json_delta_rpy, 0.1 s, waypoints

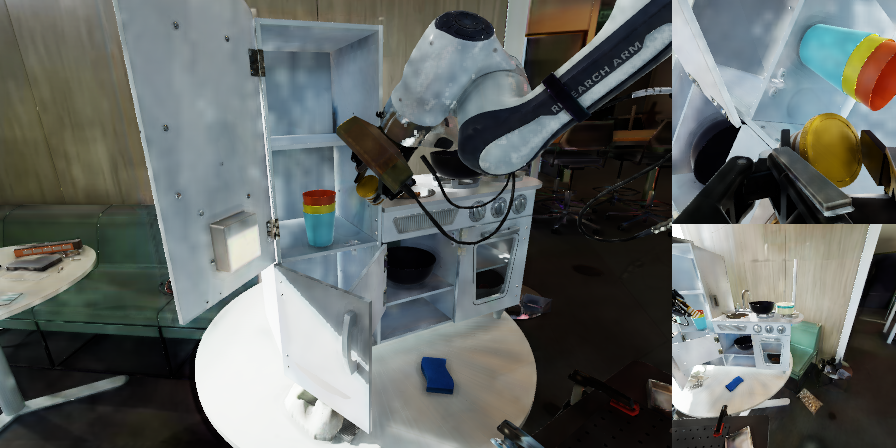R 536 179 65, 69 -4 -72, 69 35 64, 54. Camera -43 549 218, 85 -43 -31, -46 -89 -3

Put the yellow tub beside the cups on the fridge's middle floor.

{"arm": {"position": {"x": 13.9, "y": 0.9, "z": -31.1}, "rotation": {"roll": 2.7, "pitch": -0.1, "yaw": -0.9}, "grip": 0.16}}
